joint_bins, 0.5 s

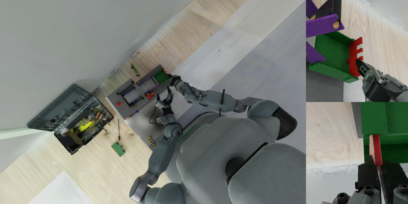R joints -76 66 0 91 -144 11 -34, 422 -203 86, 76 -7 -64, 9 100 0, 4. L joints 60 -58 41 -103 -68 -26 -29, 356 -78 215, 78 -48 -39, -9 -72 69, 101. Camera 294 68 1283, 4 -4 -100, -68 -74 0

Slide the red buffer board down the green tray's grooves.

128 128 128 127 128 127 129 0 128 128 128 128 128 128 128 255
